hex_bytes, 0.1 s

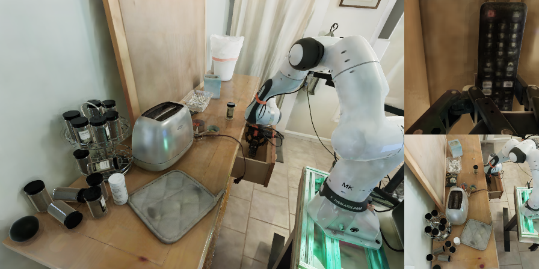R 361 725 992, -5 100 -2, -95 -4 32, 43. Camera 795, 3 54 84, 100 -5 0

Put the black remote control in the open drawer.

7FA80B8007F280180BE9C
